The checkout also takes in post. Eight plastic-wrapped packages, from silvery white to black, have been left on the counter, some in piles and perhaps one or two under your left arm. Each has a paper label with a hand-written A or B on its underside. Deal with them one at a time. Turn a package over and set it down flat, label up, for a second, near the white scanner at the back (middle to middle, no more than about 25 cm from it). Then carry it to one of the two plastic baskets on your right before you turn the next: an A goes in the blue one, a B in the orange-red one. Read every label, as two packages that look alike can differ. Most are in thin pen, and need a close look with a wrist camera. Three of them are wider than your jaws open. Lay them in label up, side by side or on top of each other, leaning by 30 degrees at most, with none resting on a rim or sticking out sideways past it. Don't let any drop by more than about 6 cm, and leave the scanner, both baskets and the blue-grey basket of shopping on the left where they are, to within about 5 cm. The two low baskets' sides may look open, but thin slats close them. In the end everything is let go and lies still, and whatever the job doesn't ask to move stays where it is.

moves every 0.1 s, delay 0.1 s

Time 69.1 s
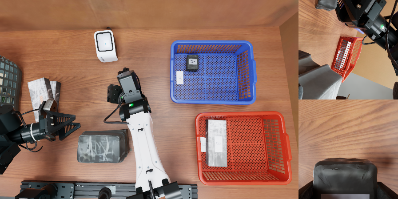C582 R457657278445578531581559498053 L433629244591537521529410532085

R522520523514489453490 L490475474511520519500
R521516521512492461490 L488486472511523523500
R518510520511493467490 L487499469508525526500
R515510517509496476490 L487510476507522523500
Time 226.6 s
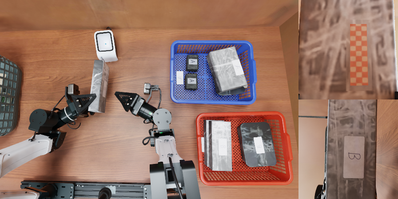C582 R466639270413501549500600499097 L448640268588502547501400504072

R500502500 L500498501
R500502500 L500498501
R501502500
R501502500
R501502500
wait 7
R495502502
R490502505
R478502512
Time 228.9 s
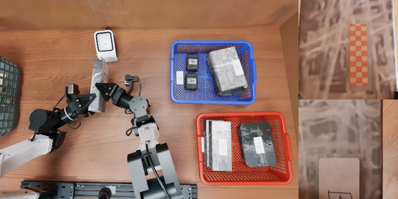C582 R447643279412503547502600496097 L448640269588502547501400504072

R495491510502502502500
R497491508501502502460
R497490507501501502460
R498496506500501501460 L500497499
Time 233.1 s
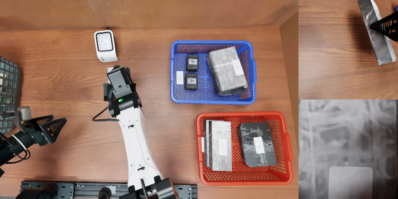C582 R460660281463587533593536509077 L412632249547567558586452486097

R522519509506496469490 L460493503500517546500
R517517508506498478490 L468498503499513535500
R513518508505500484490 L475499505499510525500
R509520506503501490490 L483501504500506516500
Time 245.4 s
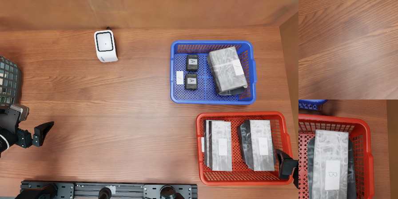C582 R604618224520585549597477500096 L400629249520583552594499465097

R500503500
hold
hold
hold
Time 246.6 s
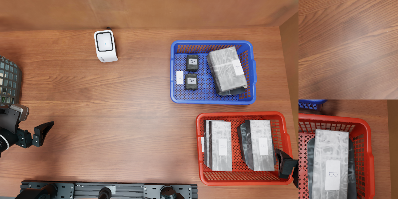C582 R604619224519585549598478500096 L400629249520583552594499465097

hold
hold
hold
hold
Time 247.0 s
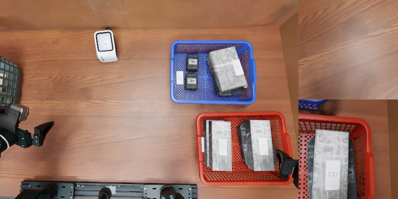C582 R604619224519585549598478500096 L400629249520583552594499465097

done
